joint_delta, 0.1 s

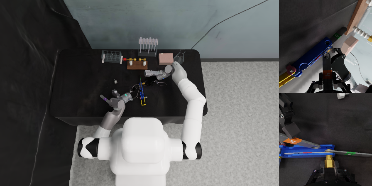R joints 76 18 -116 -38 60 -14 61, 502 -41 23, -11 70 -70, 99 16 0, 21. L joints 0 11 23 -112 -125 -10 51, 424 1 88, 60 -58 -55, 73 12 67, 22. Camera -6 10 1245, 33 -1 -94, 2 -100 1

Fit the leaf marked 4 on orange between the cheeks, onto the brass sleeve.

R500500500500500500500479 L504498500502500500491478
